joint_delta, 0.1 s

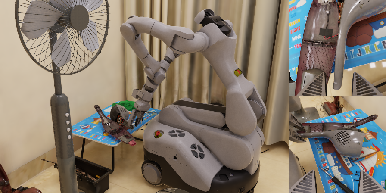R joints 15 -79 -83 -126 55 -33 28, 457 -74 198, 21 64 -74, 95 -30 0, 79. L joints -61 12 155 -132 -158 -25 51, 379 182 72, 31 24 -92, -13 -95 -29, 49. Camera -689 1515 875, 56 -76 -34, -81 -59 0

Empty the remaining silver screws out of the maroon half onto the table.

R500500500500500500500501 L467498574427598412492497
